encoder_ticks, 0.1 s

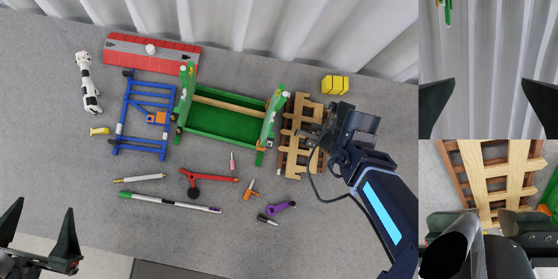R joints -4 140 89 -13 -6 5, 526 -272 50, 44 8 -90, 11 98 14, 29. L joints -3 4 0 -2 -1 -3, 246 248 290, 100 -2 -9, 2 100 -5, 86. Camera 311 -16 768, 21 3 -98, 18 -98 1
2004,3643,3058,1900,1981,2110,29,2019,2088,2048,2028,2034,2016,86

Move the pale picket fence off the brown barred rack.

2006,3641,3040,1964,2021,2012,30,2019,2088,2048,2028,2034,2016,86
